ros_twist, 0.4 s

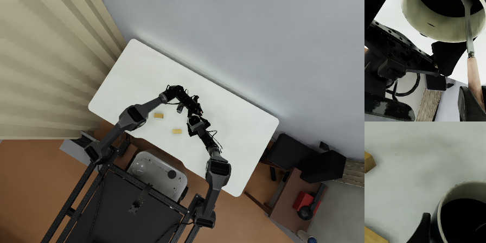R 412 -40 67, 43 73 -52, 86 -51 -1, 86. L 462 -45 146, -6 -77 -64, 94 17 -29, 11. Camera 277 -26 1189, 8 5 -100, 50 -87 0

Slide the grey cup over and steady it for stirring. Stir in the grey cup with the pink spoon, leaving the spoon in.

right_twist: {linear: {x: 0.000, y: 0.000, z: 0.000}, angular: {x: 0.00, y: 0.00, z: 0.00}}
right_gripper: {position: 0.072}
left_twist: {linear: {x: 0.005, y: -0.001, z: -0.006}, angular: {x: 0.03, y: 0.06, z: 0.02}}
left_gripper: {position: 0.000}
